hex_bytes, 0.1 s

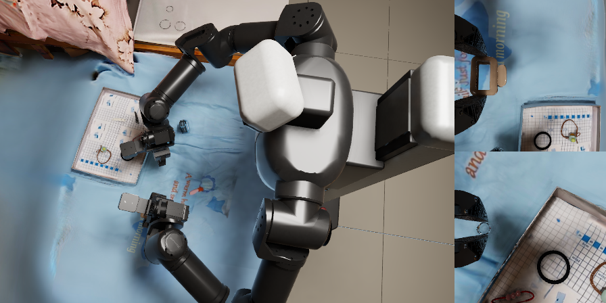R -266 1199 303, -21 98 -5, -33 -2 94, 19. L -265 1073 95, -47 88 11, 21 0 98, 55. Camera 1263, 0 96 27, 100 0 0

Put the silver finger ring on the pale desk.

8178077268017FA808D3D7FD8018037F87FF7F6D9B
